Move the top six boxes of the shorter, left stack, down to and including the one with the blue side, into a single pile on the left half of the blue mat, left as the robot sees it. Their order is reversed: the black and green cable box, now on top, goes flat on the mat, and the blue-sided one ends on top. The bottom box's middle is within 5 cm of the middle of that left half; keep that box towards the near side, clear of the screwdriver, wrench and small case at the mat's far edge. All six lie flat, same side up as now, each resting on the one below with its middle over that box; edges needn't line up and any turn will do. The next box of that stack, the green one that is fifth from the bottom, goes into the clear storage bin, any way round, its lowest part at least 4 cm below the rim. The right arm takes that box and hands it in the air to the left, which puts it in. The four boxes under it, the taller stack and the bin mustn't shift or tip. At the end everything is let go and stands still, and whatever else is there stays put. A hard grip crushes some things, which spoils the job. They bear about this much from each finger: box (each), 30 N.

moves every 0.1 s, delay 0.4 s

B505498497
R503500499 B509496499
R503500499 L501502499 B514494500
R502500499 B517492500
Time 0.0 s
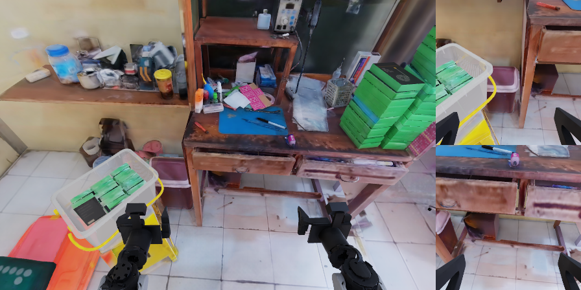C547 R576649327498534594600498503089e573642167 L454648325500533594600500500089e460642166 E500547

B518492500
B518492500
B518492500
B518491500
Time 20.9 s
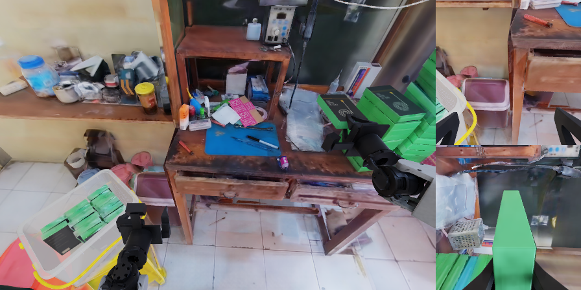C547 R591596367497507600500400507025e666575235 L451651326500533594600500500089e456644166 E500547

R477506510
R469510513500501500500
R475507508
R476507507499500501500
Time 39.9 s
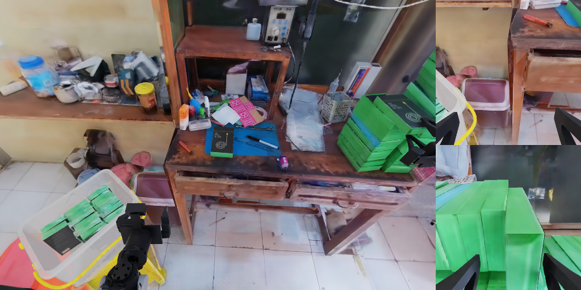C547 R637599360490501600501400502060e673549213 L451651326500533594600500500089e456644166 E500547

R501496501501500500491
R501497501500500500491
R500497501500500500491
R500498501500500500491
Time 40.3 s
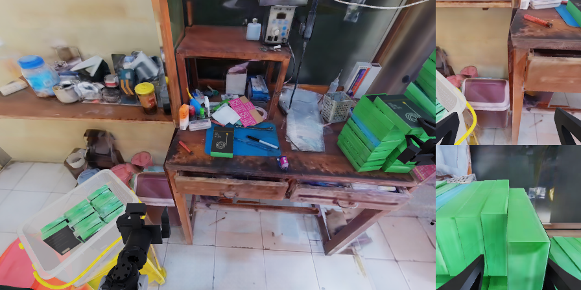C547 R637599361491501600501400501049e673551214 L451651326500533594600500500089e456644166 E500547

R500500500500500500491
R500501499500500500491
R500501500500500500491
R500501500500500500491
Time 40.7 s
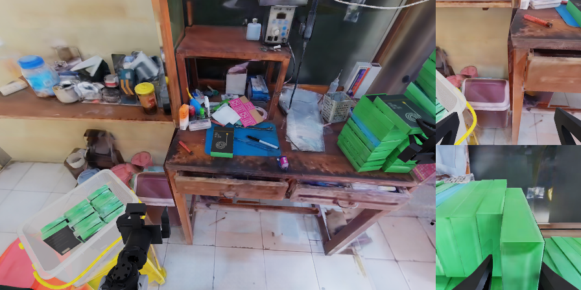C547 R637598362491500600501400501034e673551214 L451651326500533594600500500089e456644166 E500547

R500501500500500500495
R500501500500500500495
R500495498500500500495
R500488497500500500505
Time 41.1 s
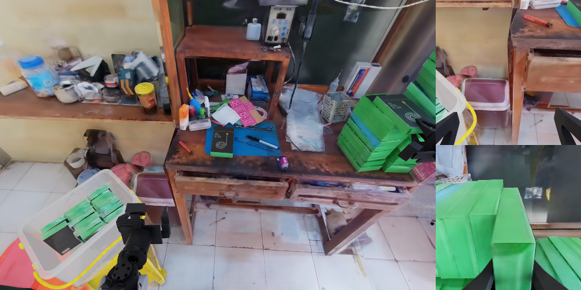C547 R637597362491500600501400500025e673551214 L451651326500533594600500500089e456644166 E500547

R491488496
R482487496
R469492497
R462496498
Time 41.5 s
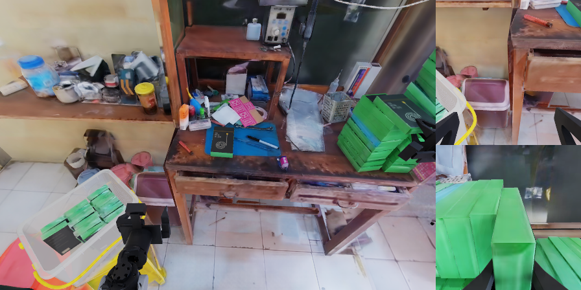C547 R637597362491500600501400500025e673550213 L451651326500533594600500500089e456644166 E500547

R461495499
R460496500
R461496501501500500500
R459498501
